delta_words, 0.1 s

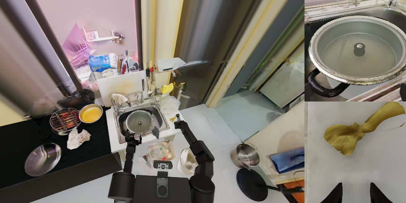R 283 1199 678, -16 81 56, 97 1 26, 31. L -130 1161 533, 8 34 94, 100 -1 -9, 99. Camera 1231, 2 78 63, 100 -3 0

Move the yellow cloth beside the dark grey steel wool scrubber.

R left 14 up 13 away 2 tipnear 1 cw 7 tipleft 1 open 35
